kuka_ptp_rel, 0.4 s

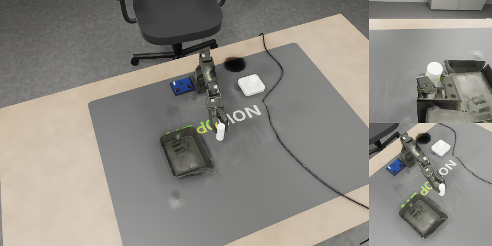R joints 11 5 10 15 5, 207 -32 93, 85 -16 -50, -14 -99 8, 21. Camera 546 -269 763, -50 19 -85, 36 93 0

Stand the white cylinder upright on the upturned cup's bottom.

PTP_REL {A1 -27.54, A2 -13.69, A3 13.55, A4 0.98, A5 0.86}
GRIP(0.0)
